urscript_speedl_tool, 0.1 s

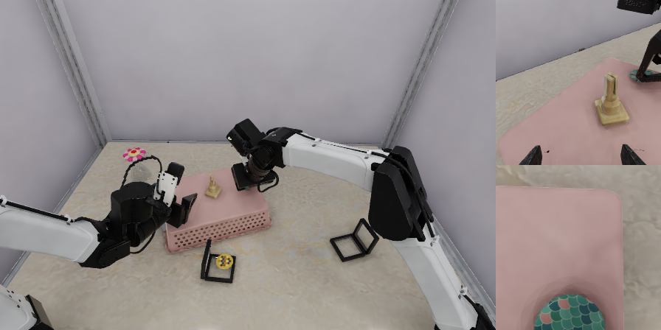R 10 541 584, -18 84 52, 94 -1 35, 57. L -157 509 502, 38 26 89, 90 13 -42, 62. Camera 650, 1 64 77, 100 -2 0

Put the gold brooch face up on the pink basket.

speedl(in_tool([-0.040, 0.102, -0.067, 0.08, 0.07, -0.01]), a=5) # right
rq_move(100) # right
speedl(in_tool([-0.005, 0.051, -0.028, -0.30, -0.39, 0.37]), a=5) # left
rq_move(91) # left
